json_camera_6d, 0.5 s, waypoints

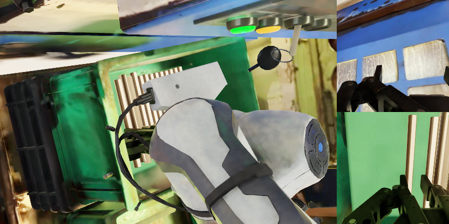R -70 40 884, -71 0 71, 69 -23 69, 26. L -391 -71 205, -49 -38 78, -73 -30 -61, 88. Camera 817, 68 -10 -73
{"right": {"position": [-0.070, 0.040, 0.884], "rotation": [-0.162, -0.972, -0.168, 0.687, -0.233, 0.689], "gripper": 0.026}, "left": {"position": [-0.391, -0.071, 0.205], "rotation": [-0.465, 0.876, 0.128, -0.735, -0.301, -0.608], "gripper": 0.088}}

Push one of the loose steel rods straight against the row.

{"right": {"position": [-0.091, 0.022, 0.862], "rotation": [-0.151, -0.978, -0.144, 0.603, -0.207, 0.770], "gripper": 0.000}, "left": {"position": [-0.391, -0.071, 0.205], "rotation": [-0.465, 0.876, 0.128, -0.735, -0.301, -0.608], "gripper": 0.088}}
